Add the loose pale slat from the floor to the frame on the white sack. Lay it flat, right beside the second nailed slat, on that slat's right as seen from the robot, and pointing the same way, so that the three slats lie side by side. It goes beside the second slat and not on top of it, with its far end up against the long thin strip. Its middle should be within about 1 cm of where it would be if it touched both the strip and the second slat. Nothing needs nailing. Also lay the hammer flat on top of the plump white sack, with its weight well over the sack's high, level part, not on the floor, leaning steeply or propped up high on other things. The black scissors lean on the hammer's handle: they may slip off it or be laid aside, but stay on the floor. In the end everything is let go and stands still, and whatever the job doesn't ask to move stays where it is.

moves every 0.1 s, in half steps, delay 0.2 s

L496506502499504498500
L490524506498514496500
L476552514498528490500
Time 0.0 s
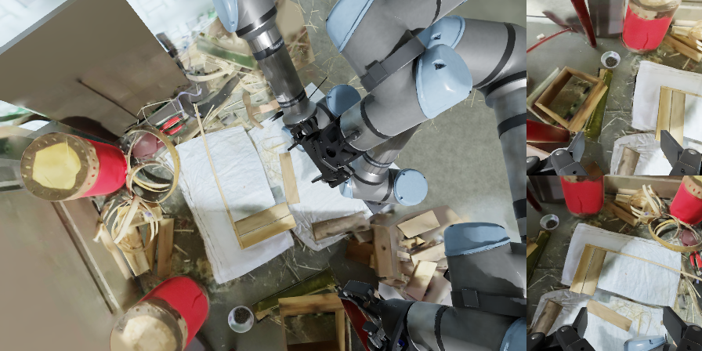C587 R524640261459587472440497580088 L553641179463588472439500580087

L461586527497546482500
L446620542494566476500
L435654562492586471500
L429684584490604465500
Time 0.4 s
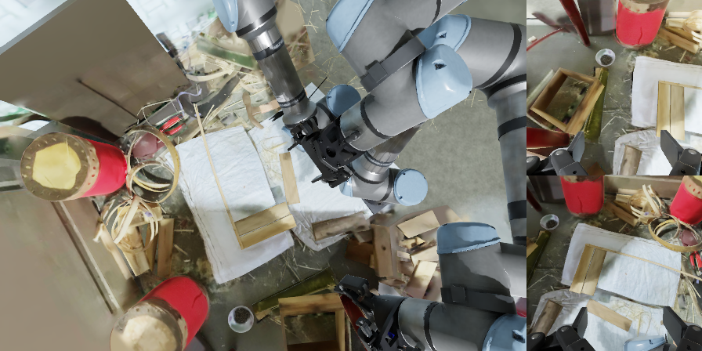C587 R524640261459587472440497580088 L551646181463590475448503585087

L426708609489618463500
L430724633487630460500
L449676610491602469500
L460682627491608469500
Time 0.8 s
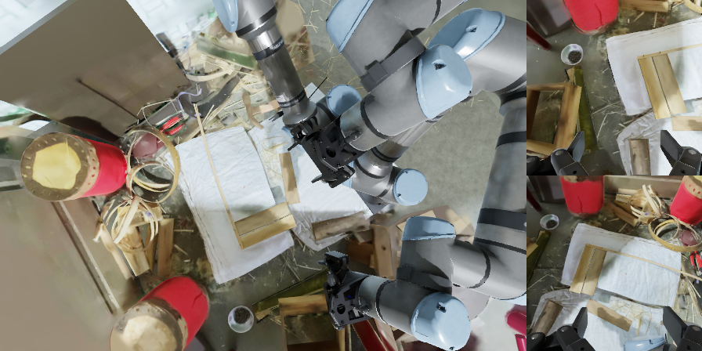C587 R524640261459587472440497580088 L543667190468594485486511598087

L475686643491614469500
L488702663491626467500
L495660634491602473500
L512660642491606473500
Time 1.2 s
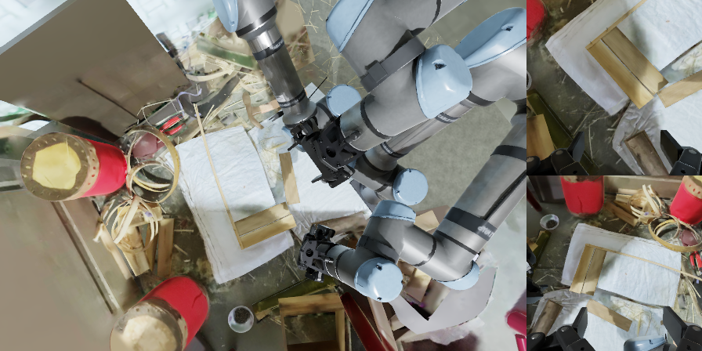C587 R524640261459587472440497580088 L537690205476597495534513593087

L528656644491606473500
L541656650493610473500
L553650647494608474500
L559632631494600476500
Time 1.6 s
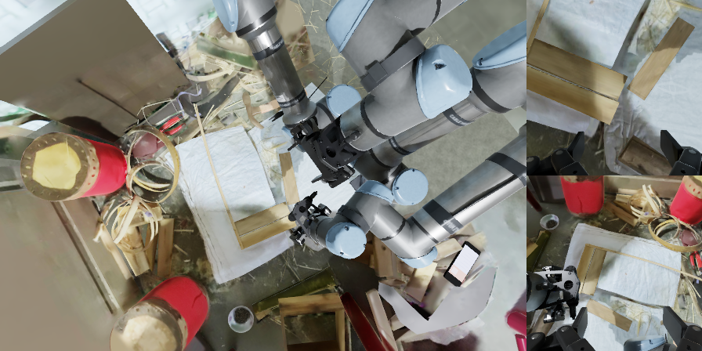C587 R524640261459587472440497580088 L537710223487599500573510567087

L556608609496584480500
L547578580496562486500
L532550551498540490500
L519528529498524496500
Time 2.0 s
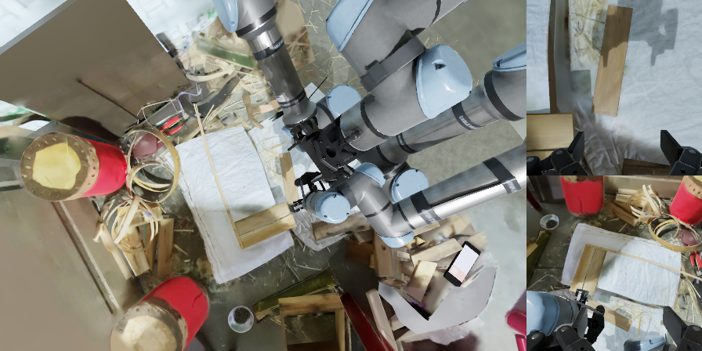C587 R524640261459587472440497580088 L544726239497600501595503532087

L511514515499512498500
L505506507500506500500
L503504503
hold
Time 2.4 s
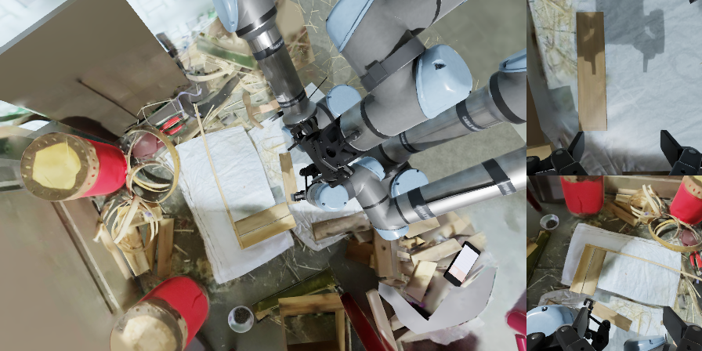C587 R524640261459587472440497580088 L547731243500600500598500519087

hold
hold
hold
hold
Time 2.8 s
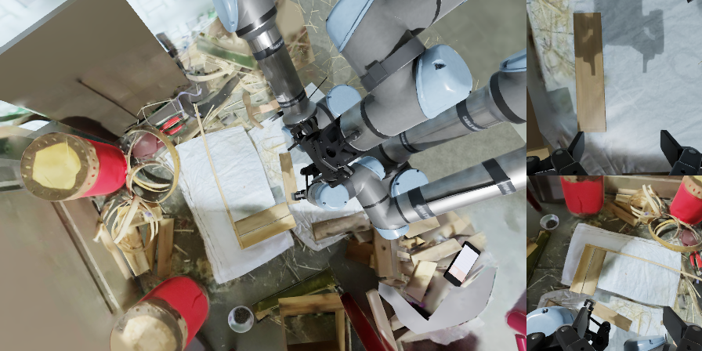C587 R524640261459587472440497580088 L547731244500600500598500518087

R500502500
R500508500503502501500
R497520499506502500500
R497534499511504500500
R492550497514506498500
R488568496519508499500
R479584496523510497500
R469602498526512494500
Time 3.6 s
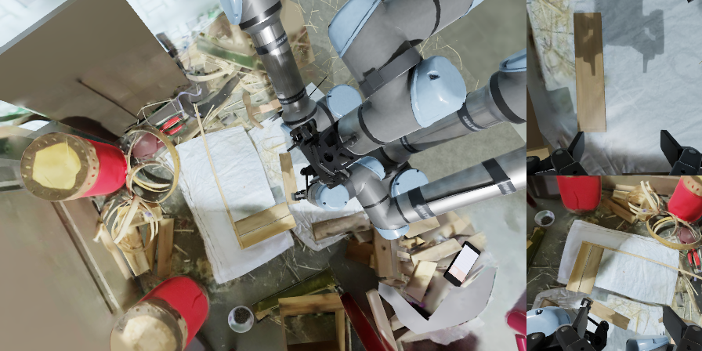C587 R524643261458588476442494581088 L547731244500600500598500518087

R456618503528514490500
R443634509530514488500
R428650519529514486500
R415664531529514481500
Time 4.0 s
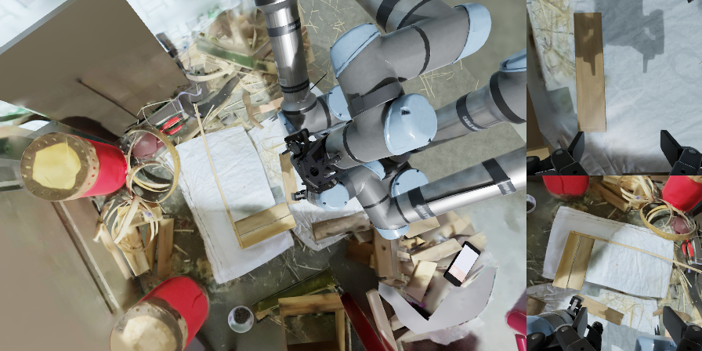C587 R521654261459590487445487583088 L547731244500600500598500518087

R403676549526514478500
R397686569524514475500
R393692592519514473500
R397696617515514470500
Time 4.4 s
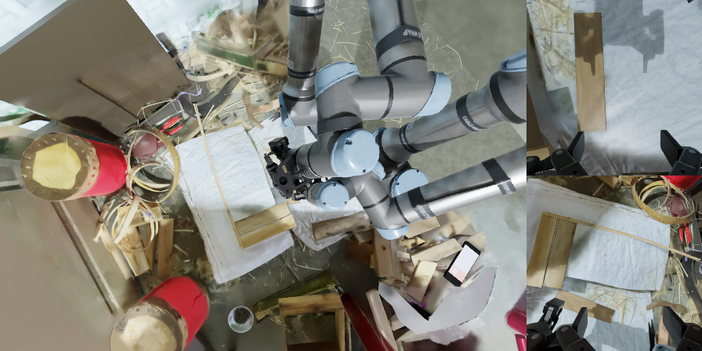C587 R511673264465594501449480584088 L547731244500600500598500518087

R406698637511514469500
R419694658507514469500
R445648627503510477500
R459642636500510478500
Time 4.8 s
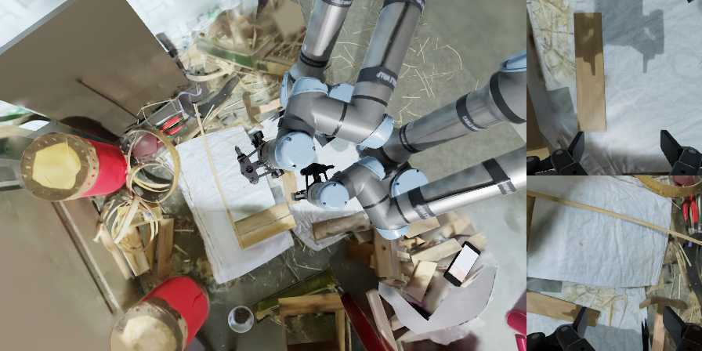C587 R499697276477597510452480585088 L547731244500600500598500518087

R474638645496508480500
R489642661493508479500
R505644672492508480500
R522638673489510483500
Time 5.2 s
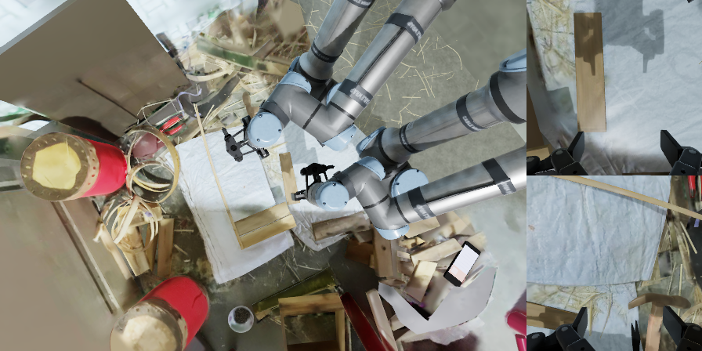C587 R492715293487599511454484587088 L547731244500600500598500518087

R538626664488508486500
R550612650486508488500
R557596632487508490500
R560582613488506492500
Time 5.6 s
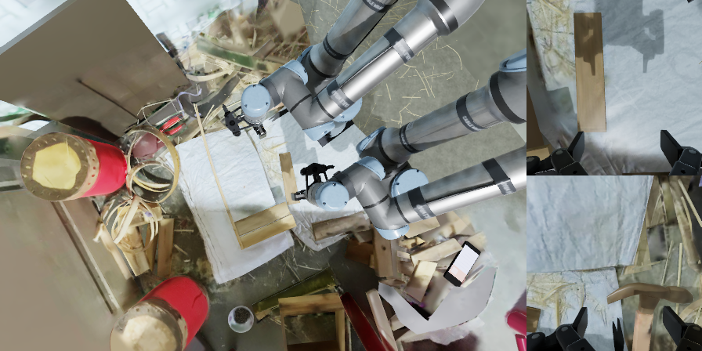C587 R494732313495600507456491589088 L547731244500600500598500518087

R558566591489506494500
R549550571491504495500
R538536549492502497500
R526522530
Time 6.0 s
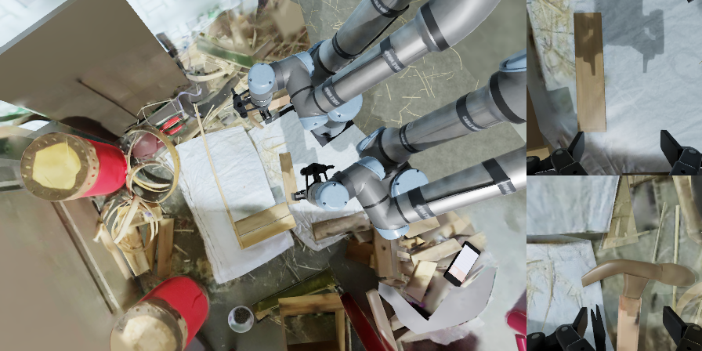C587 R501742328499600502458497591088 L547731244500600500598500518087

R516512517
R508506508
R504502505
hold
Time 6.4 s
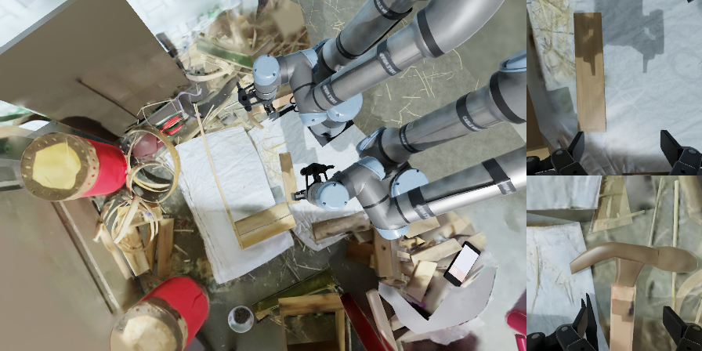C587 R504745332500600500459500591088 L547731244500600500598500518087

hold
hold
hold
hold
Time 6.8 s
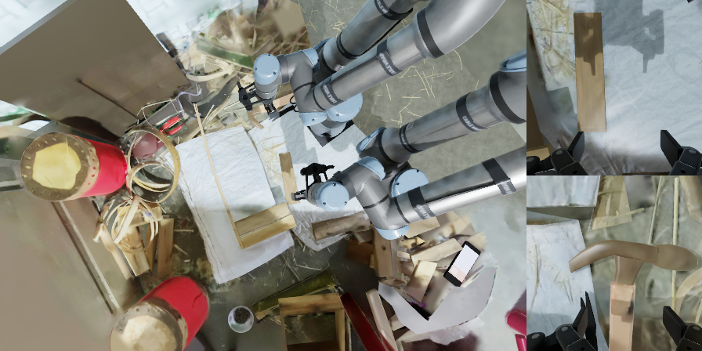C587 R505746333500600500459500591088 L547731244500600500598500518087

L492506506499500498477
L484514513499500498477
L477520518499500498477
L474522520
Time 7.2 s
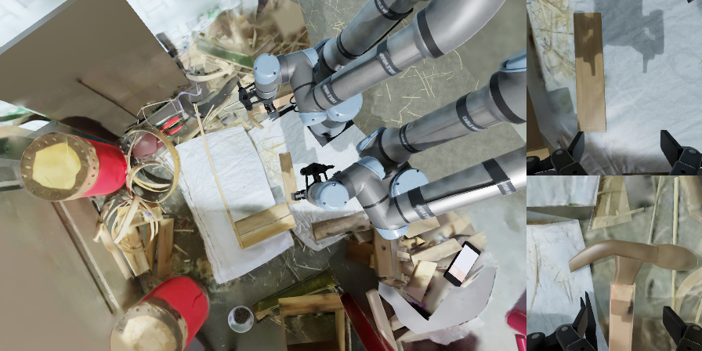C587 R505746333500600500459501591088 L547732244500600500598500518087

L471526523500500500491
L471526523
L469528524
L469526524
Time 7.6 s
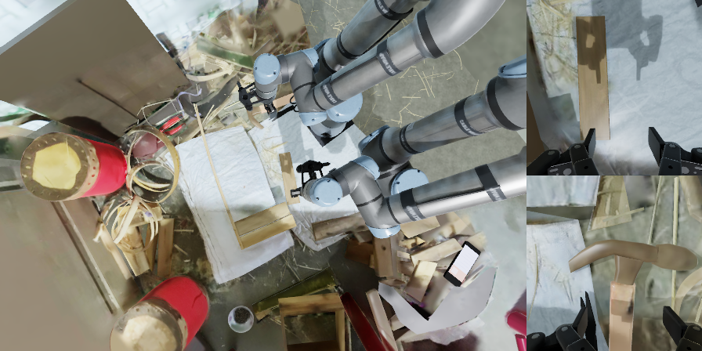C587 R505746333500600500459501591088 L544734246501600500598499518064

L469528524
L469528524
L467528525
L469528524
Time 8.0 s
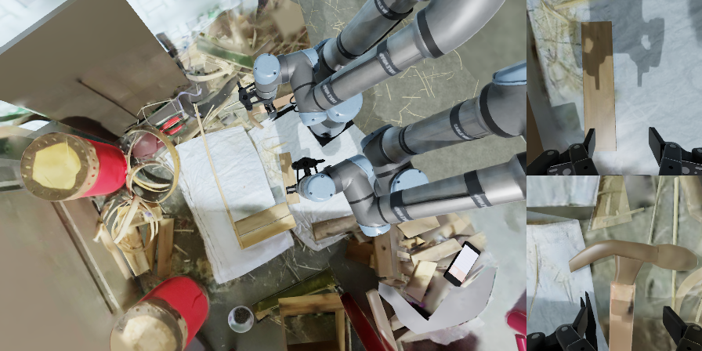C587 R505746333500600500459501591088 L540738249501600500598499518065

L469526524
L471524523
L474522522
L475522519
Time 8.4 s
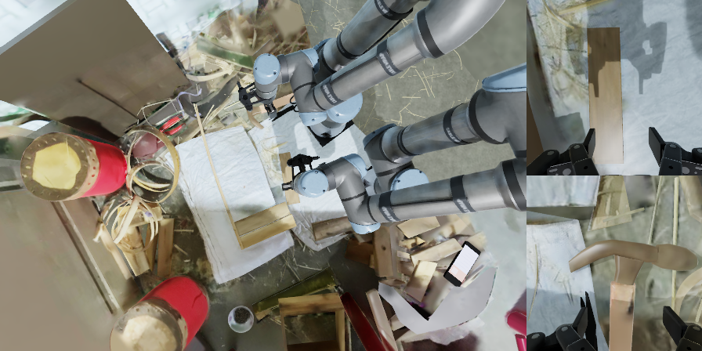C587 R505746333500600500459501591088 L537741252501600500598499518065

L477520518
L480516515
L484516513
L487516510
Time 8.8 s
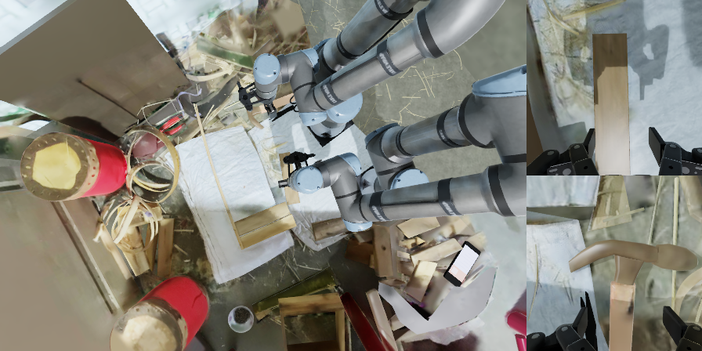C587 R505746333500600500459501591088 L534744254501600500598499518065

L489516509
L490516506
L490516506
L492514506
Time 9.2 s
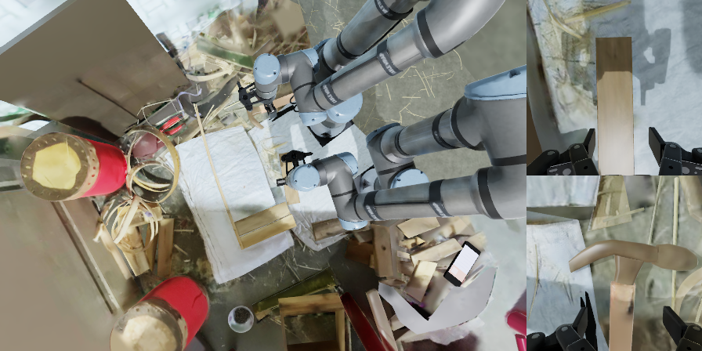C587 R505746333500600500459501591088 L532746256501600500598499518065

L492512506
L493512505
L493510503
L494510502
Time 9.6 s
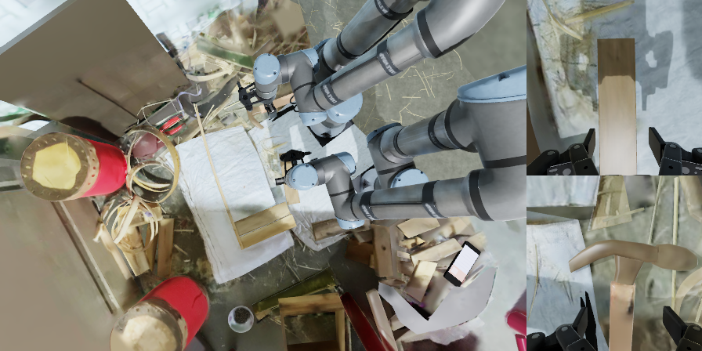C587 R505746333500600500459501591088 L532748257501600500598499518065

L494508502
L494508502
L494506502
L494506502
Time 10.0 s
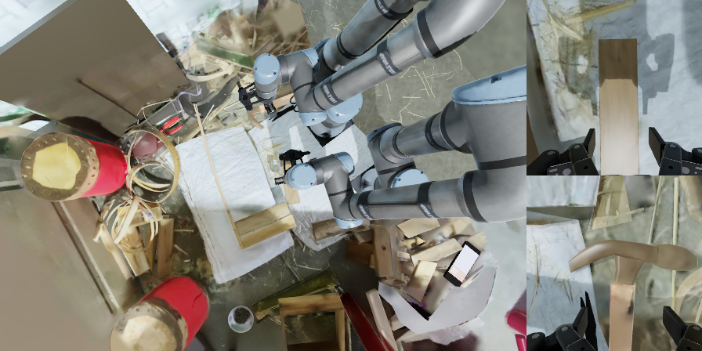C587 R505746333500600500459501591088 L531749257501600500598499518065

L496506502
L496506502
L498508501
L498508501
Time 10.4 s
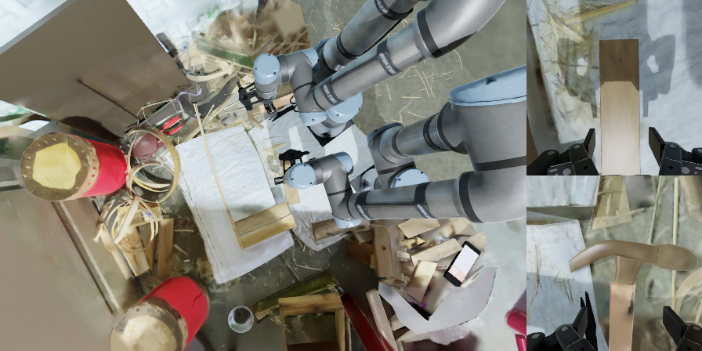C587 R505746333500600500459501591088 L531750257500600500598500518065

L498508501
L500508500
L501506502
L501504502
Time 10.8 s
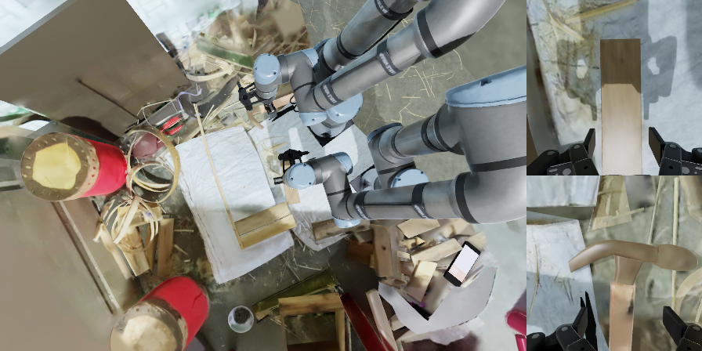C587 R505746333500600500459501591088 L530751257500600500598500518065

hold
hold
hold
R497510497503506501460 L500508500
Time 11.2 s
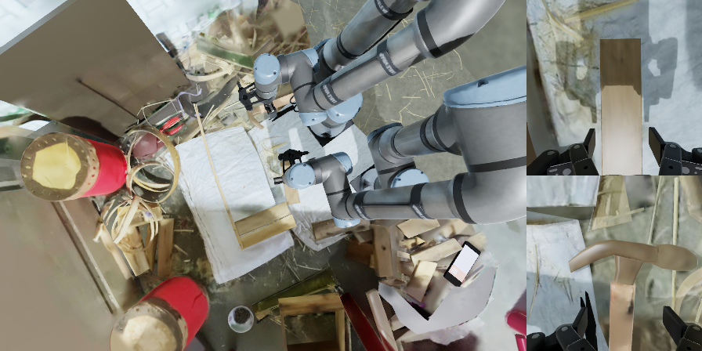C587 R505746333500600500459501591088 L530751257500600500598500518065

R493518494503510501460 L500514500500498500500
R494530496503510501460 L500518500
R497538497502508499490 L500520500
R497538499500504500469 L500518500
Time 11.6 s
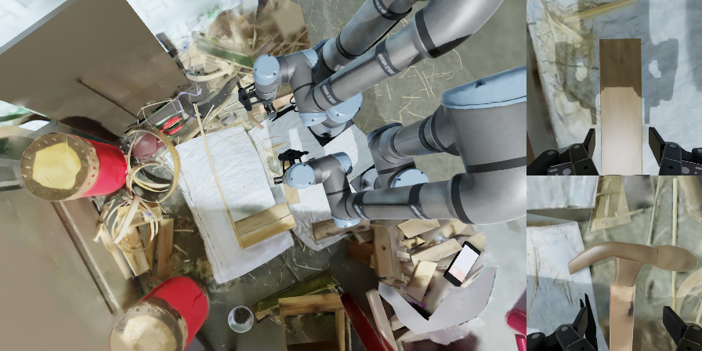C587 R504746333500600500460500592084 L530752257500600500598500518065

R500536500500502500484 L499520498
R500532500 L499520498
R502522499 L499516498
R502514499 L501510497
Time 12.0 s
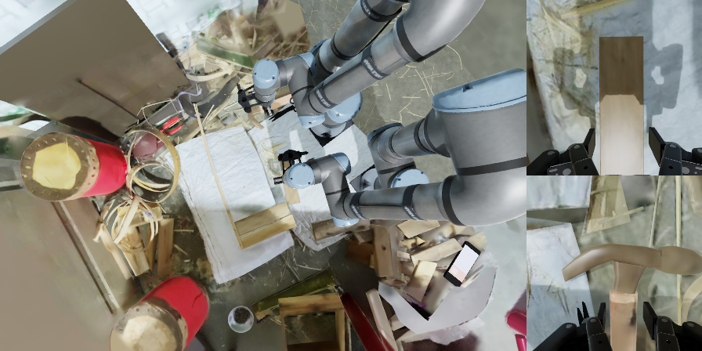C587 R503751332500600500462499593048 L530754257500600500598500519065

R502506499500500500460 L502504499500500500460
R502504499500500500460 L502502499500500500460
R502502499500500500460 L500500500500500500460
hold
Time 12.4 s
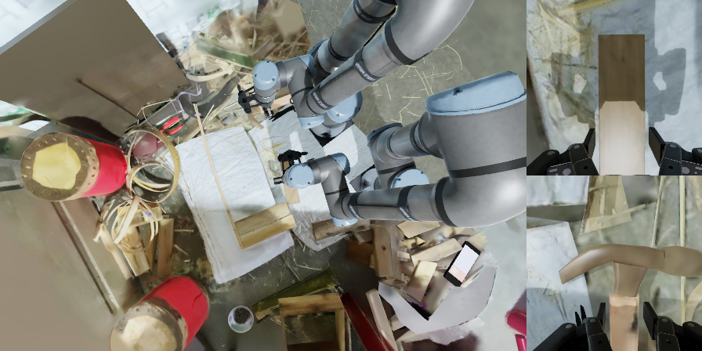C587 R503753332500600500463499593049 L530756257500600500598500519065

R503502501500500500460 L499500498500500500460
R503502501500500500468 L500496500500500500460
R503502501499500498468 L499496498500500500460
R503500501499500498468 L499496498
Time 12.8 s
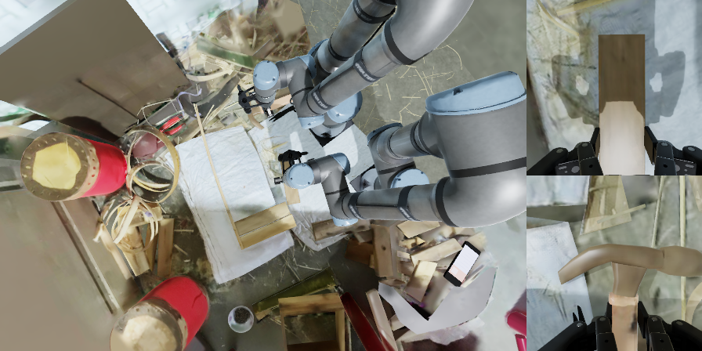C587 R503753332499600500463499593032 L531756257500600500598500519053

R500500500500500500490 L500500500
hold
hold
hold
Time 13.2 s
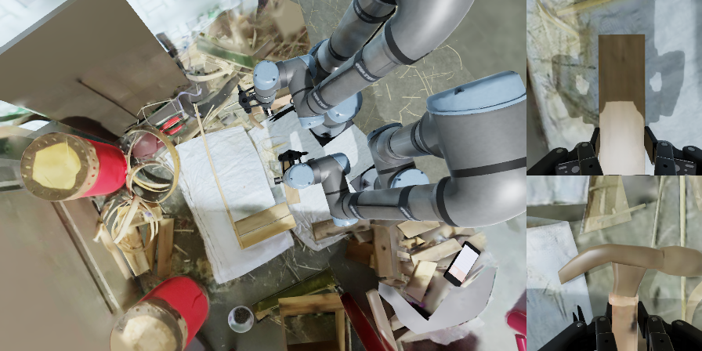C587 R504753332499600500463499593032 L531756257501600500598499519053

R500498500 L500498500
hold
R499492498500492500490 L503484501
R497488499499482498490 L508474503
R497488499499480498490 L508470503
R492484497499476498490 L508464503
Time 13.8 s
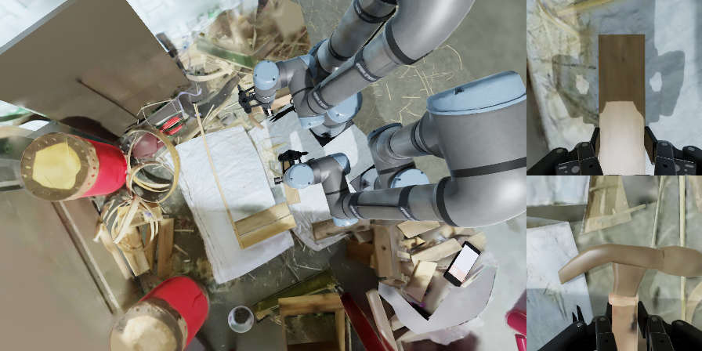C587 R504752332499600500462499592032 L531755258500600500598500519053

R492482497500476500490 L510462504
R492480497500476500490 L510458504
R492478497500476500490 L510454504
R492478497500478500490 L510456504
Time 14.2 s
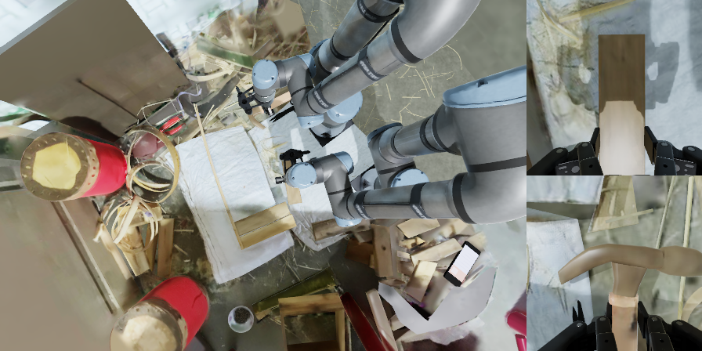C587 R503751332500600500453500588032 L532751258501600500598499519053

R476444490500468500490 L510438504
R462410481500458500490 L510420504
R450380469500448500490 L508404503
R443358461500442500490 L505392502
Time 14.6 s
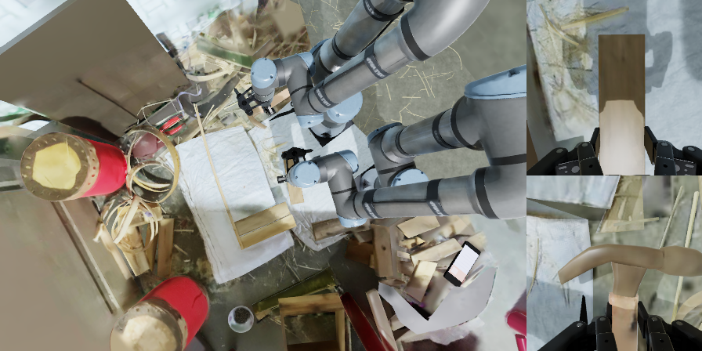C587 R502747332500600500444500583032 L533746259501600500598499519053

R441348453500438500490 L503386501
R441342447500438500490 L502382499
R456378458500452500490 L500410500
R471414471500468500490 L500436500
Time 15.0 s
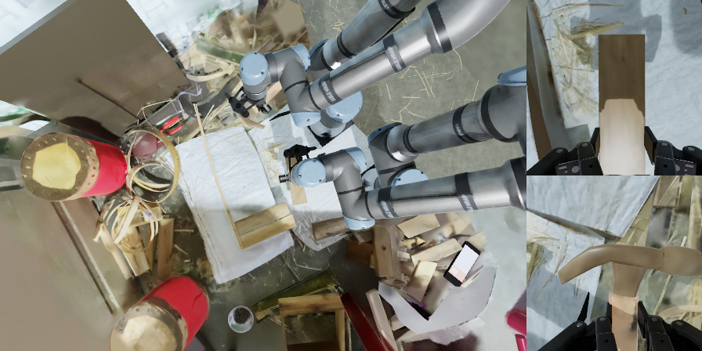C587 R495732327500600500427500568032 L534734259501600500598499519053

R484450483500482500490 L500462500
R492474492500490500490 L500480500
R496488495 L500490500
R497494499 L500494500
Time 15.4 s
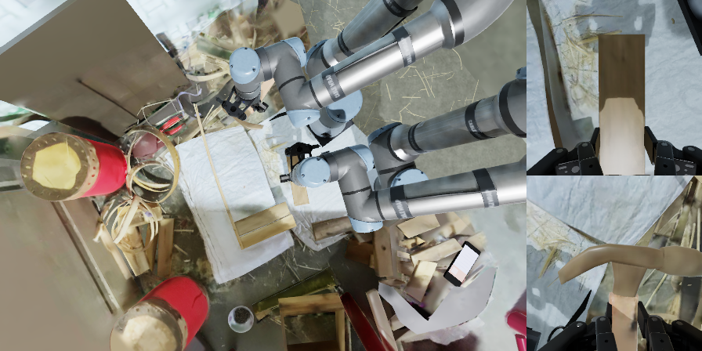C587 R491720323500600500417500556032 L534725259501600500598499519053

R497496499
hold
hold
hold
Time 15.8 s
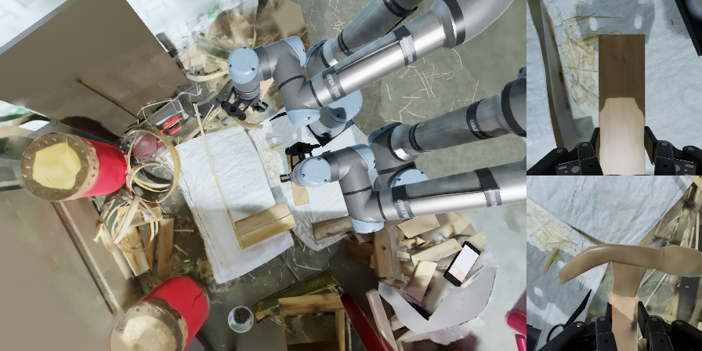C587 R491719323500600500416500554032 L534724259500600500598499519053

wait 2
L497502499
L494502496500494500490
L489500494500484500490
L480498489500472500490
L474496485500460500490
L466496480500450500490
L460496476500440500490
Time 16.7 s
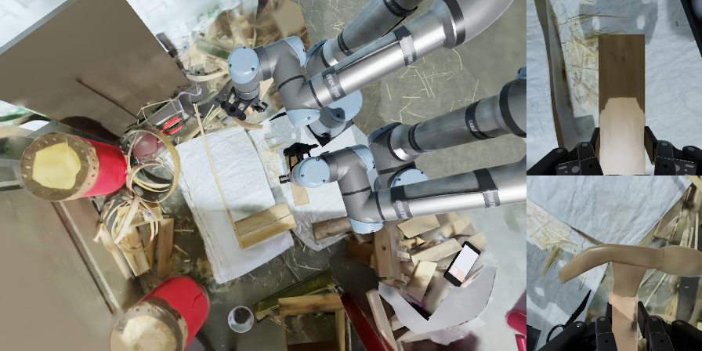C587 R490719323500600500416500554032 L533724258500600500597500524053

L453496472500430500490
L447498468500422500490
L443498463500414500490
L440500460500408500490
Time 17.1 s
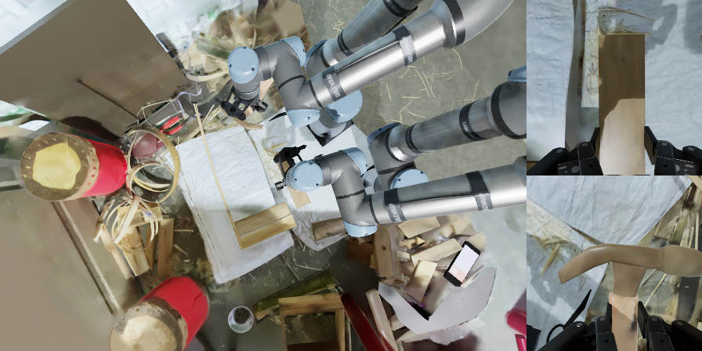C587 R491719323500600500416500554032 L529724256500600500589500546053

L437500457500404500490
L436502455500402500490
L436502455500400500490
L435504453500400500490
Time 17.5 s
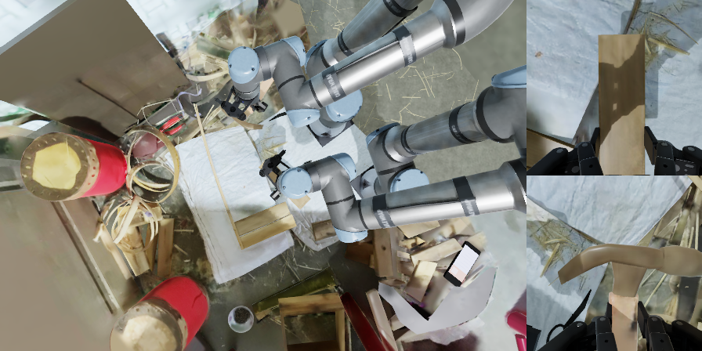C587 R491719323500600500416500554032 L522723251500600500566500575053

L435506453500400500490
L438508455500402500490
L439510454500406500490
L445510456500410500490
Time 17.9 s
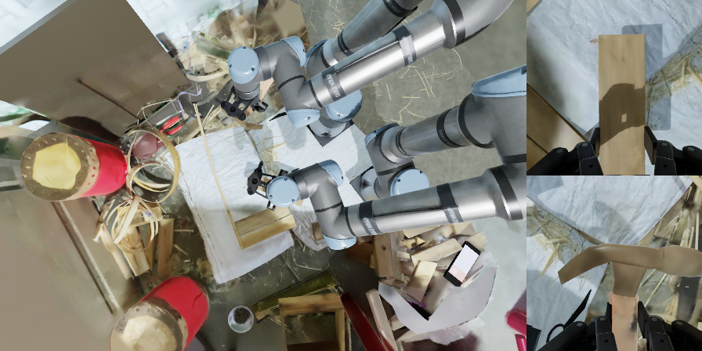C587 R491719323500600500416500554032 L514724246500600500529500596053

L448510459500416500490
L453510461500424500490
L459510465500432500490
L465508469500442500490
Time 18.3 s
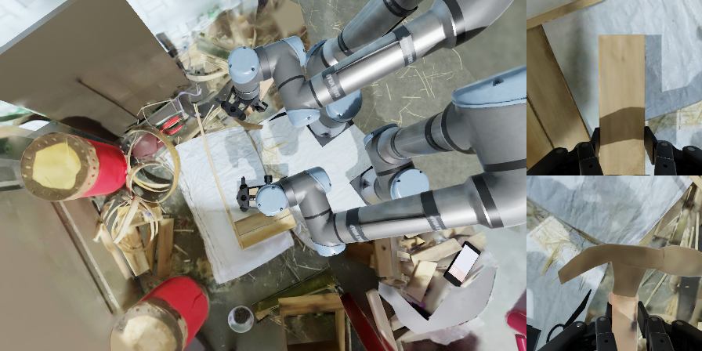C587 R491719323500600500416500554032 L507725241500600500492500600053

L472508475500454500490
L480506482500466500490
L486504488500480500490
L493502494500488500490
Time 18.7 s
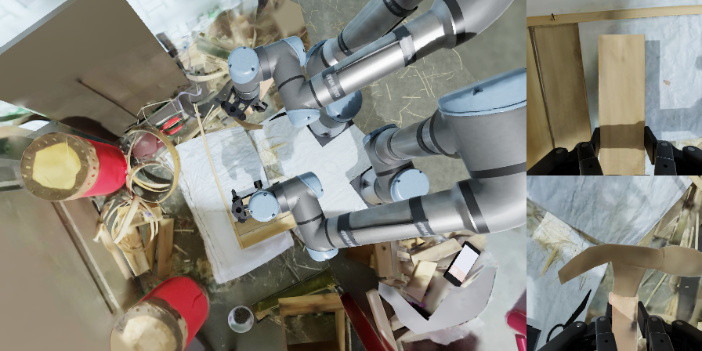C587 R491719323500600500416500554032 L503726237500600500467500594053

L496500495500494500490
hold
hold
hold
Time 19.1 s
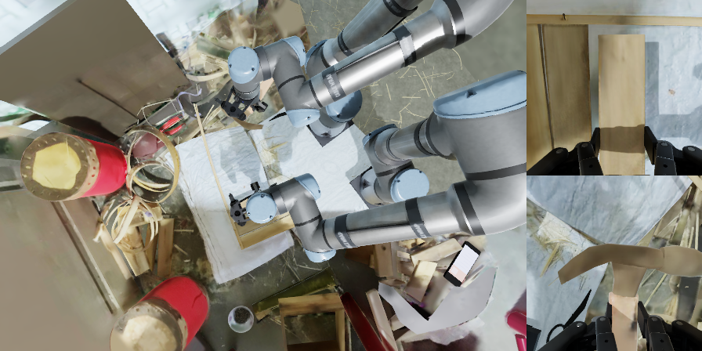C587 R491719323500600500416500554032 L502727236500600500461500592053

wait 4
L495508493
L492516486
L486522478
L482526473
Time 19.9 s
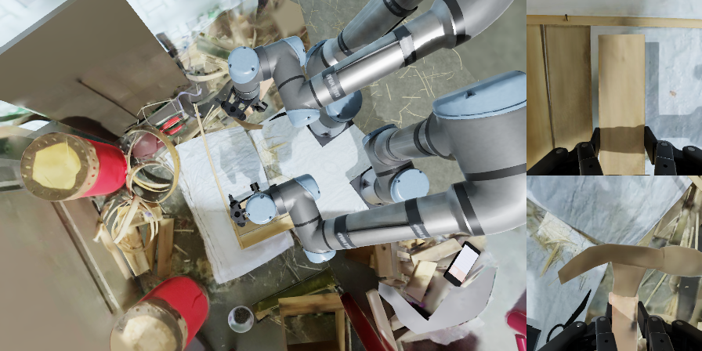C587 R491719323500600500416500554032 L501727236500600500460500592053

L486526478
L489526485
L494520492498500501515
L496514495498500501514
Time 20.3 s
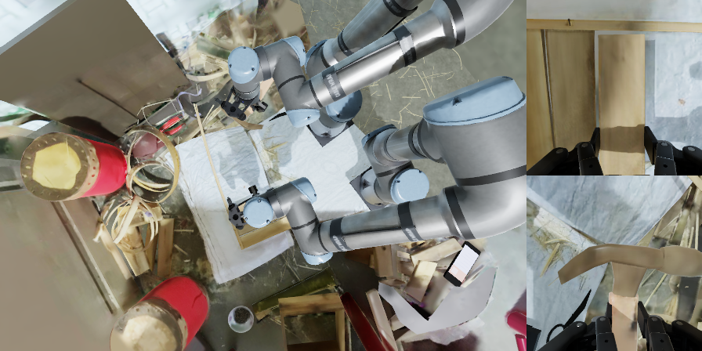C587 R491719323500600500416500554032 L500730233500600500460500592053

L499508498498500501514
L500506500500500500514
L500504500500500500512
hold
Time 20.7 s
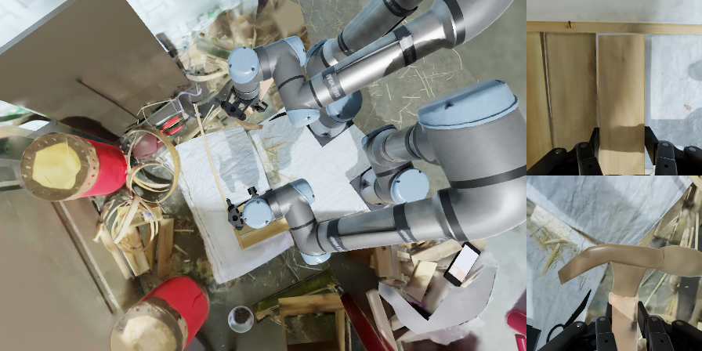C587 R491719323500600500416500554032 L499731232500600500460500592061

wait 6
L502474499
L501448497
L511408485
L518374471
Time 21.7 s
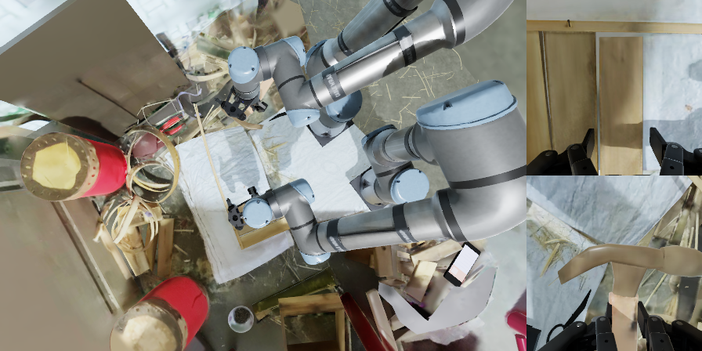C587 R491719323500600500416500554032 L499731232500600500460500592067

L532354452
L543344437
L552340426
L543376441
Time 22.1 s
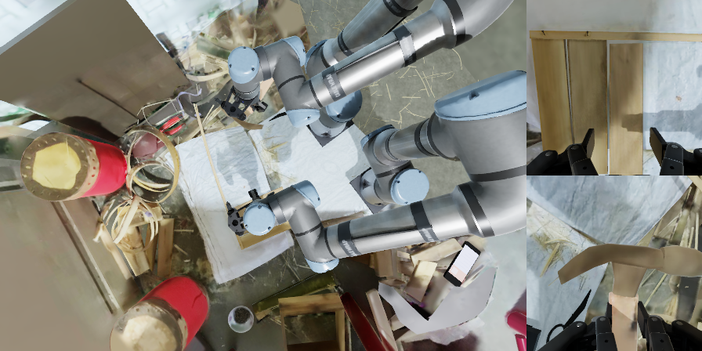C587 R491719323500600500416500554032 L501719229500600500460500592067

L544376438
L547374435
L551362429
L541390442
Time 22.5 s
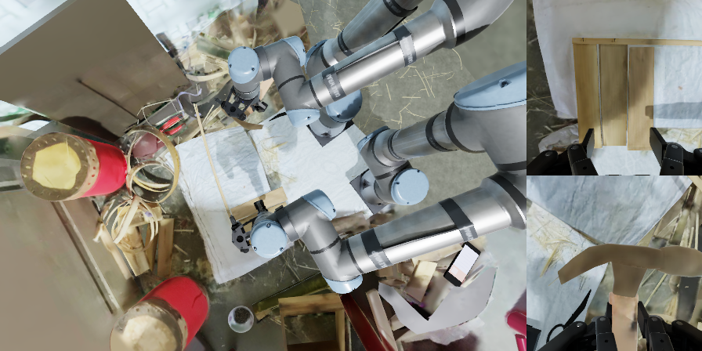C587 R491719323500600500416500554032 L507702221500600500460500592067

L529420460
L519452477
L508474488
L504486494
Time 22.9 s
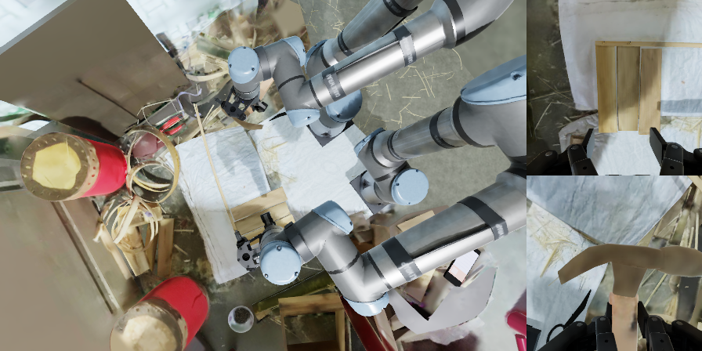C587 R491719323500600500416500554032 L511689214500600500460500592067

L501492497
L502496499
hold
hold
